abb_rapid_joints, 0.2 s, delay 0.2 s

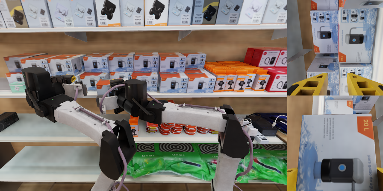R joints 71 95 92 3 34 -92, 249 215 335, 79 61 0, -2 3 100, 82. L joints 65 65 77 -4 78 82, 249 384 387, 98 -21 3, 2 0 -100, 22. Camera -318 74 568, 92 1 -39, 1 -100 0
T_ROB_R: MoveAbsJ [71.2,94.6,92.3,2.5,33.6,-92.3], vmax, fine, tool0;
T_ROB_R: g_MoveTo 82.0;
T_ROB_L: MoveAbsJ [65.5,64.6,77.1,-4.2,77.7,81.7], vmax, fine, tool0;
T_ROB_L: g_MoveTo 21.8;

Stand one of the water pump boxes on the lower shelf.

T_ROB_R: MoveAbsJ [74.6,92.5,78.1,13.7,37.0,-91.5], vmax, fine, tool0;
T_ROB_R: g_MoveTo 69.4;
T_ROB_L: g_MoveTo 20.8;
